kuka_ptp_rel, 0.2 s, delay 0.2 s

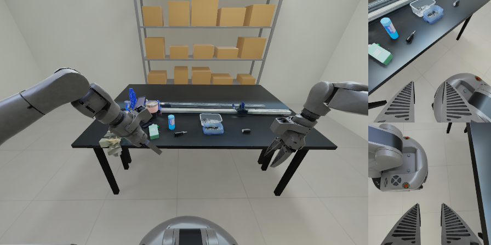R joints -1 -75 -77 -88 12 -12 78, 356 -371 79, 1 26 -97, 100 -3 0, 52. L joints 26 63 36 -119 -82 79 4, 381 163 129, 35 -35 -87, -70 -72 0, 71. Base. Camera -120 26 596, 84 0 -55, 0 -100 0

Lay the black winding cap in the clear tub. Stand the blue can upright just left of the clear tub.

R: GRIP(52.1)
L: GRIP(69.7)
SET_base({forward 9.9, left -1.0, turn_left 0.00})
